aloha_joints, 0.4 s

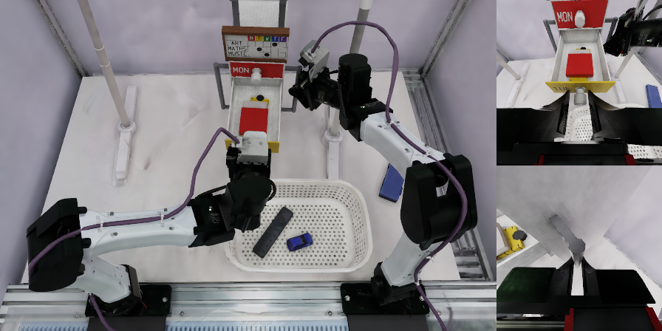R joints 15 97 72 7 -30 -16, 471 -106 236, 67 69 -28, 73 -67 11, 12. L joints -71 83 54 17 -67 -9, 268 8 259, 99 -6 -8, -6 -100 -2, 36. Camera -175 0 944, 51 2 -86, 0 -100 -2
[-1.242, 1.446, 0.949, 0.303, -1.169, -0.161, 0.40, 0.258, 1.693, 1.261, 0.116, -0.520, -0.280, 0.14]

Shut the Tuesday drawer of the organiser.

[-1.081, 1.540, 1.110, 0.269, -0.986, -0.142, 0.41, 0.268, 1.669, 1.248, 0.073, -0.553, -0.258, 0.00]
